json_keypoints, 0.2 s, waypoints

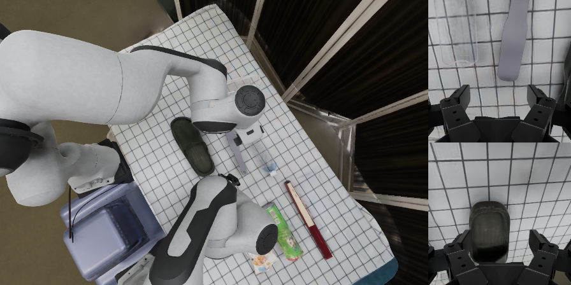R 355 -41 119, -16 48 -86, -99 -4 17, 68. L 533 103 113, 3 8 -100, -100 5 -2, 68. Camera 379 -25 861, 8 14 -99, 87 -50 0
{"right": {"points": [374.9, -98.4, 222.8, 398.9, -39.6, 111.8, 311.9, -42.7, 126.5]}, "left": {"points": [530.2, 92.7, 232.6, 489.5, 104.9, 112.1, 577.2, 100.4, 114.0]}}

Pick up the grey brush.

{"right": {"points": [374.8, -98.3, 222.7, 398.5, -39.4, 111.7, 311.4, -42.8, 126.6]}, "left": {"points": [520.8, 94.2, 235.1, 476.9, 104.7, 115.5, 564.5, 100.2, 115.1]}}
